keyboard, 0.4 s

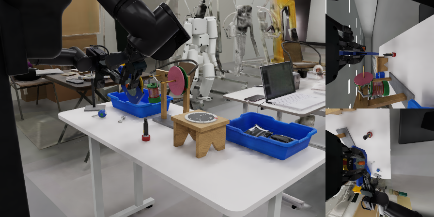R -146 298 1314, -29 72 63, -50 -68 54, 40. L -168 305 1390, 64 31 -70, 74 0 67, 12. Camera 540, 0 30 96, 100 1 0

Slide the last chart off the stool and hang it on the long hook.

R> d25 r8 s34 k2 q10 l4 z40 L> x12
